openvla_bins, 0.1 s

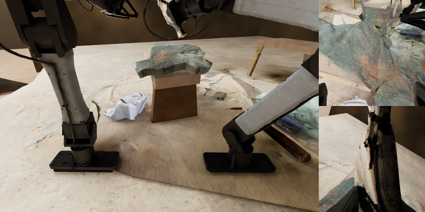R 44 -330 606, -41 -33 85, 77 -63 12, 29. L -102 -320 615, 81 24 53, 42 38 -82, 88. Camera 425, -1 -89 -46

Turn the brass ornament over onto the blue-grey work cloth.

126 134 128 136 135 107 0 128 128 128 128 128 128 228
